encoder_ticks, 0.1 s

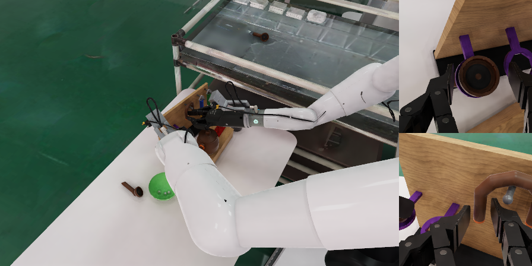R joints 53 -79 -79 52 -76 33 38, 611 3 152, 88 34 -33, 37 -93 1, 21. L joints -73 62 57 -56 110 38 -93, 610 109 127, 53 -40 -75, -27 -92 30, 51. Camera 135 486 928, 40 -46 -79, -75 -66 0
2648,1145,1151,2638,1179,2419,2483,21,1220,2757,2694,1411,3301,2484,989,51

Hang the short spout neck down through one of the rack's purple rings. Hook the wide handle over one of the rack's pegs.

2644,1151,1153,2651,1186,2422,2470,23,1221,2752,2695,1401,3301,2485,987,52
